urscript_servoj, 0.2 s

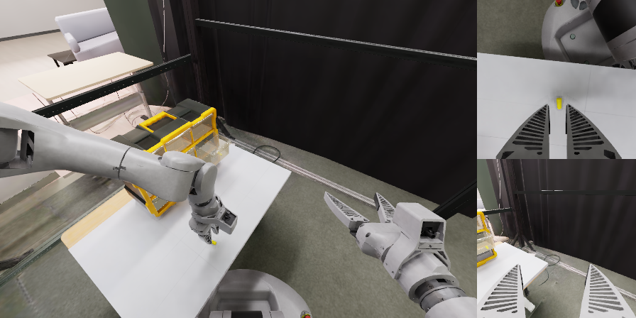R joints -127 4 9 -163 6 -17 5, 345 -274 282, 93 -3 -36, -3 -100 0, 119. L joints -30 45 117 -130 -6 57 -48, 344 114 50, 2 -1 -100, -88 47 -2, 30. Base. Camera 56 25 707, 71 0 -70, 0 -100 0
servoj([-2.2213, 0.0773, 0.1634, -2.8420, 0.1053, -0.2900, 0.0942]) # right
rq_move(2) # right
servoj([-0.5161, 0.7886, 2.0471, -2.2672, -0.1066, 0.9984, -0.8439]) # left
rq_move(191) # left
set_base([0.000, 0.000, 0.0000])

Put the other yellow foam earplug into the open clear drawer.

servoj([-0.5091, 0.7867, 2.0471, -2.2612, -0.1066, 0.9957, -0.8433]) # left
rq_move(187) # left
set_base([0.000, 0.000, -0.0005])
